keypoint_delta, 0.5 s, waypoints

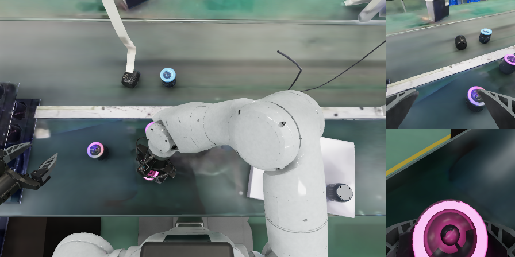R -139 801 67, -33 87 -38, -76 -1 65, 58. L -423 644 112, 28 59 76, 93 3 -37, 79. Camera 847, 0 96 27, 100 0 0

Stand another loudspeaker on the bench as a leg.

R501519500515500485483500513
